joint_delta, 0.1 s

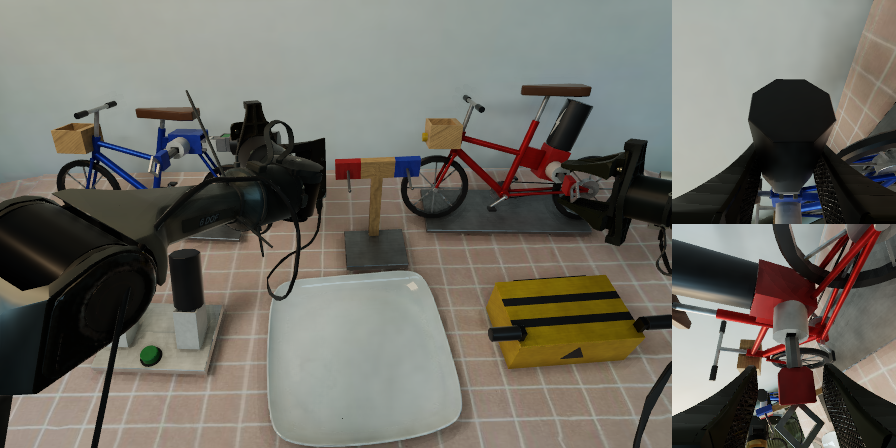R joints -25 122 -70 94 63 -35, 491 -315 130, 71 64 -30, -32 -8 -94, 47. L joints -30 128 -94 88 52 -16, 562 161 157, 86 42 -30, -34 2 -94, 36. Camera 15 16 541, 70 1 -72, 0 -100 -2

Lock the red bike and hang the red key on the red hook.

R506508492503492506499 L501504491500490506464
